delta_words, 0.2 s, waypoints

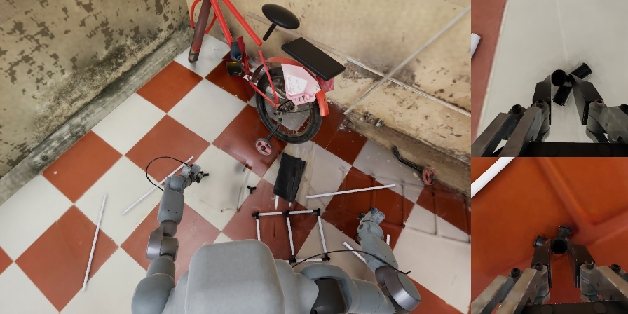R 674 1458 337, 37 82 44, 77 0 -64, 17. L -229 1458 593, 31 79 53, 86 1 -51, 22. Camera 1492, -2 90 43, 100 2 0

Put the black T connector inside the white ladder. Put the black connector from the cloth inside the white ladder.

R left 10 up 20 near 3 tipaway 0 close 17 L right 8 up 20 near 7 tipaway 0 close 22
